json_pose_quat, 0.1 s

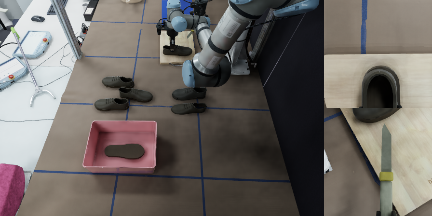R 190 -261 82, 12 23 -97, 88 -47 0, 17. L 361 -41 59, 0 0 -100, 4 -100 0, 48. Camera 382 1123 1031, 2 -57 -82, -100 -3 -1
{"right": {"position": [0.190, -0.261, 0.082], "rotation": [0.066, -0.850, -0.511, -0.110], "gripper": 0.017}, "left": {"position": [0.361, -0.041, 0.059], "rotation": [0.001, -1.000, -0.019, 0.000], "gripper": 0.048}}

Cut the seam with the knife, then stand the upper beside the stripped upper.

{"right": {"position": [0.298, -0.235, 0.053], "rotation": [0.067, -0.850, -0.511, -0.110], "gripper": 0.000}, "left": {"rotation": [0.000, -1.000, -0.019, 0.000], "gripper": 0.008}}
